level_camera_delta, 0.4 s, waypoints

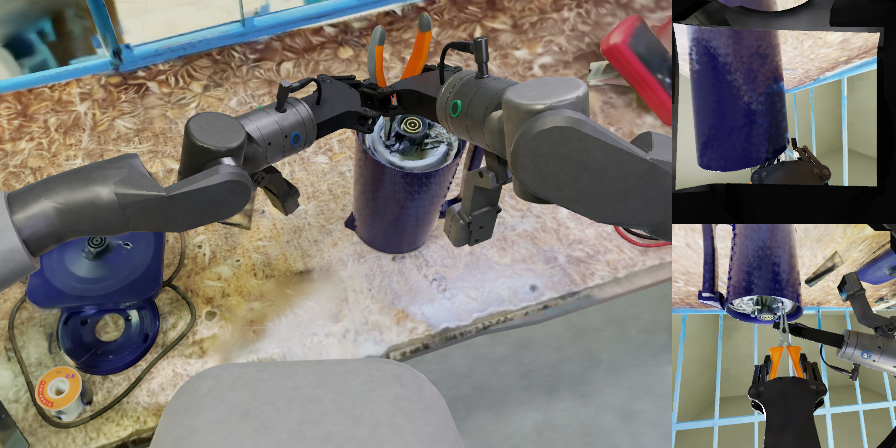R 77 502 481, -34 57 75, -91 0 -41, 56. L 64 580 540, 65 34 68, -72 0 69, 14. Camera 803, 2 85 52, 100 -3 0

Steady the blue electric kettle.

R500500500500500500493 L501506502501500500486
